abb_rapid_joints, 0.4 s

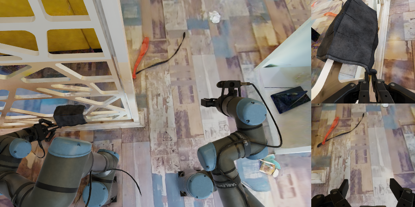R joints -74 -54 -112 -79 83 16, 370 -318 350, 46 -2 -89, -3 -100 1, 88. L joints -16 -94 -122 -80 57 163, 361 496 56, 41 -53 -74, -91 -23 -33, 10. Camera 103 -1 1144, 32 -6 -95, -7 -100 4
T_ROB_R: MoveAbsJ [-74.0,-54.4,-111.9,-79.1,82.7,15.9], vmax, fine, tool0;
T_ROB_R: g_MoveTo 87.6;
T_ROB_L: MoveAbsJ [-16.1,-94.2,-122.1,-79.7,57.1,163.2], vmax, fine, tool0;
T_ROB_L: g_MoveTo 10.0;

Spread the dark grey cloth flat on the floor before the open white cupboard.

T_ROB_L: MoveAbsJ [-12.5,-89.6,-121.4,-86.9,58.7,166.9], vmax, fine, tool0;
T_ROB_L: g_MoveTo 0.0;
